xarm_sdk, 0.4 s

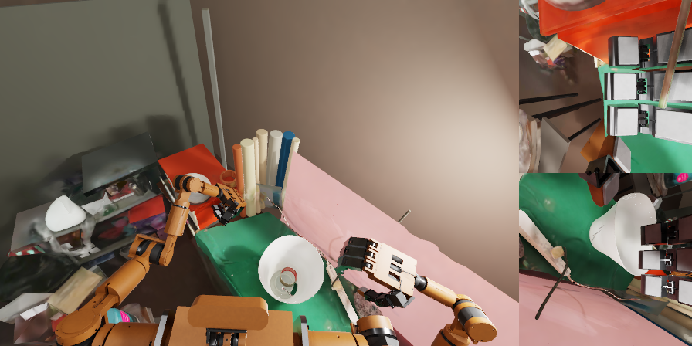R 218 -409 343, 0 11 -99, -96 -28 -3, 61, tips -132 -49 135, -163 -118 131, -140 -147 129, -116 -172 116. L 519 131 172, -60 61 -52, 74 16 -65, 5, tips -135 70 118, -104 76 110, -79 100 109, -57 124 98. Camera -52 -51 1210, 66 0 -75, 3 -100 3
right.set_servo_cartesian([218.2, -409.3, 343.5, -178.1, 5.8, -73.8])
right.set_gripper_position(455)
right.move_thumb(-131.5, -48.5, 135.3)
right.move_index(-162.8, -117.9, 131.2)
right.move_middle(-139.6, -146.6, 129.1)
right.move_ring(-115.8, -172.3, 116.2)
left.set_servo_cartesian([519.3, 131.2, 172.1, -128.8, -33.1, 68.1])
left.set_gripper_position(34)
left.move_thumb(-135.1, 70.3, 117.7)
left.move_index(-103.8, 75.6, 109.7)
left.move_middle(-79.4, 99.9, 109.3)
left.move_ring(-56.9, 123.8, 98.5)

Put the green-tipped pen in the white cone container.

right.set_servo_cartesian([218.0, -409.1, 343.2, -178.2, 5.9, -73.8])
right.set_gripper_position(449)
right.move_thumb(-131.5, -48.8, 135.0)
right.move_index(-162.4, -117.6, 131.2)
right.move_middle(-139.1, -146.3, 129.2)
right.move_ring(-115.4, -172.0, 116.2)
left.set_servo_cartesian([529.3, 137.3, 172.4, -129.6, -33.0, 68.6])
left.set_gripper_position(27)
left.move_thumb(-135.0, 70.1, 117.9)
left.move_index(-104.3, 76.1, 110.0)
left.move_middle(-79.7, 100.2, 109.5)
left.move_ring(-57.4, 124.3, 98.7)
